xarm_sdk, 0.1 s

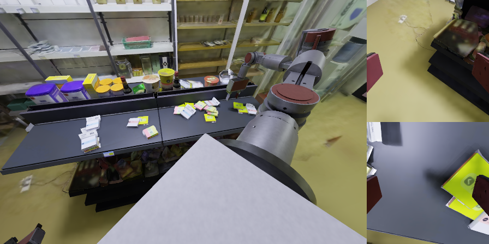R 279 -908 103, 3 7 -100, -40 -91 -7, 84. L 560 433 -92, 75 3 -66, 3 -100 -1, 84. Base. Head -49 49. Camera 38 -43 700, 44 -51 -74, -75 -67 2
right.set_servo_cartesian([279.3, -908.0, 103.5, -175.7, 0.2, -23.9])
right.set_gripper_position(850)
left.set_servo_cartesian([560.3, 433.4, -92.4, -179.1, -49.1, 1.2])
left.set_gripper_position(850)
base.move(0.0, 0.0, 0.0)
head.move(-48.6, 48.6)

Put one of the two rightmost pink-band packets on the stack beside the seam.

right.set_servo_cartesian([196.8, -949.9, 102.4, -174.8, 0.1, -37.0])
right.set_gripper_position(844)
base.move(0.0, 0.0, -0.1)
